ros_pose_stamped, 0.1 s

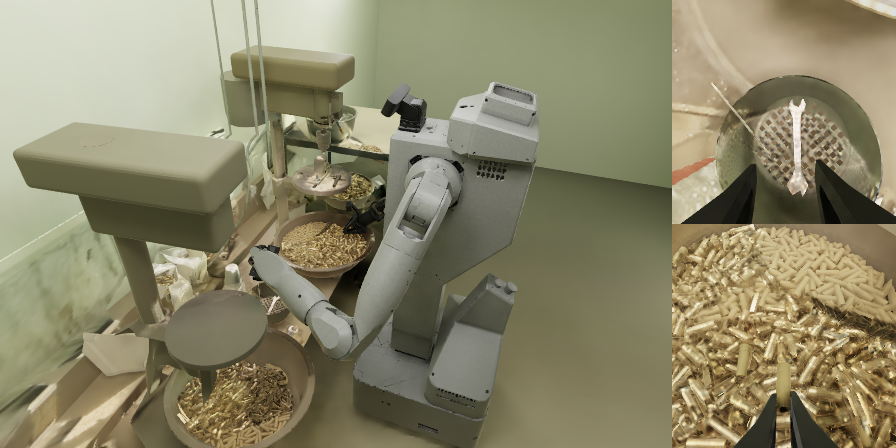R 379 -208 185, 75 22 -62, 27 -96 -2, 9. L 550 163 157, 18 -43 -89, -98 -15 -13, 38. Camera -145 1185 1240, 31 -76 -56, -93 -38 0
right_pose: {position: {x: 0.3792, y: -0.2079, z: 0.1854}, orientation: {x: -0.893, y: -0.119, z: -0.430, w: 0.067}}
right_gripper: {position: 0.0088}
left_pose: {position: {x: 0.5502, y: 0.1630, z: 0.1575}, orientation: {x: 0.727, y: -0.644, z: 0.214, w: 0.104}}
left_gripper: {position: 0.0378}

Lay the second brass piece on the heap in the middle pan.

right_pose: {position: {x: 0.3967, y: -0.2024, z: 0.1793}, orientation: {x: -0.891, y: -0.117, z: -0.434, w: 0.064}}
right_gripper: {position: 0.0000}
